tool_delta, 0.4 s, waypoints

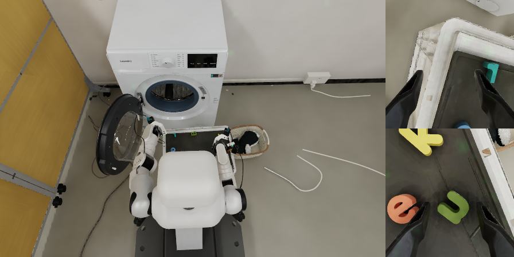R 175 1121 477, 14 88 45, 95 1 -32, 38. L -169 1086 537, 13 89 45, 89 -30 34, 40. Camera 1608, 1 89 46, 100 -1 0

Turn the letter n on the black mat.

R495500509500500499501 L500500500500500500501
